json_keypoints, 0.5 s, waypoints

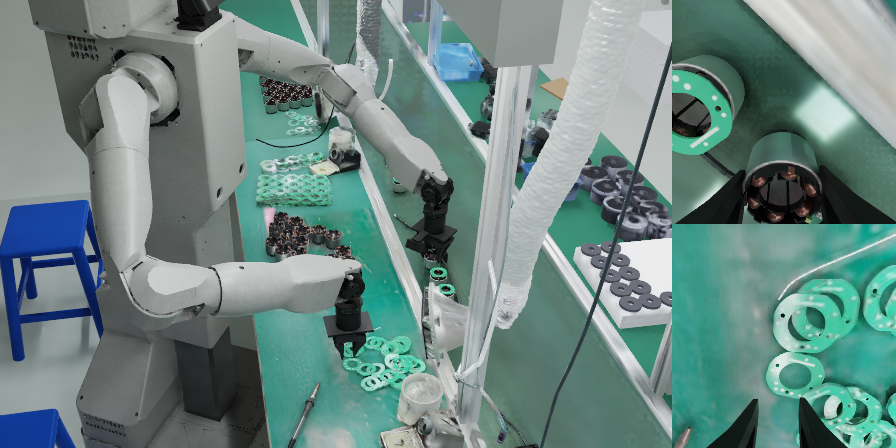R 506 -194 42, 0 0 -100, 86 50 0, 25. L 592 243 32, 1 0 -100, -95 30 0, 43. Camera 937 -1452 1307, -28 78 -56, 94 34 0
{"right": {"points": [506.1, -193.4, 161.8, 486.4, -205.0, 41.9, 525.7, -182.1, 41.8]}, "left": {"points": [591.0, 242.9, 152.4, 561.5, 253.0, 32.3, 622.0, 233.8, 32.6]}}

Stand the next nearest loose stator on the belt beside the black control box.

{"right": {"points": [503.8, -193.5, 154.0, 484.6, -204.8, 33.9, 524.3, -181.4, 34.1]}, "left": {"points": [591.1, 241.3, 148.6, 582.1, 245.3, 28.6, 601.2, 239.3, 28.6]}}
